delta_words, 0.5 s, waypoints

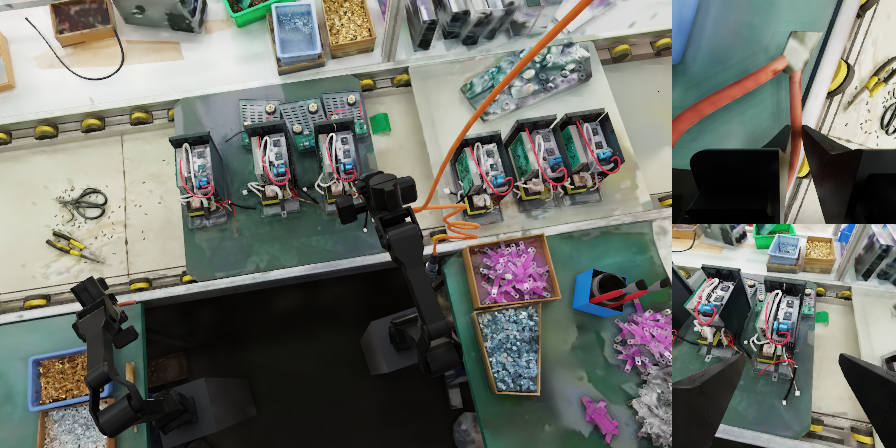R 76 1115 443, -23 66 72, 95 -2 32, 86. L -605 1356 184, -34 91 22, -48 -37 80, 8. Camera 1468, 0 95 30, 100 0 0

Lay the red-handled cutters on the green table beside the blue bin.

R right 0 tipaway 0 open 1 L right 1 down 20 near 5 tipaway 0 close 8
